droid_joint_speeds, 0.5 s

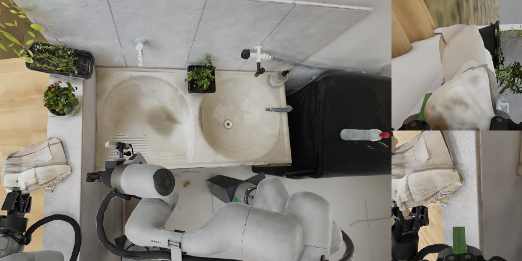R joints 92 6 -35 -119 42 166 47, 389 295 361, 27 66 -70, -27 -65 -71, 0. L joints -34 -54 80 -152 -55 162 42, 453 553 275, 90 -32 -29, 24 -18 95, 51. Camera 351 62 1170, 7 -20 -98, -37 -92 16

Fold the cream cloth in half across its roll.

[-0.04, 0.11, 0.02, 0.14, 0.11, -0.08, -0.08, 0.99, -0.01, -0.11, 0.11, 0.00, 0.03, -0.01, 0.12, 0.88]
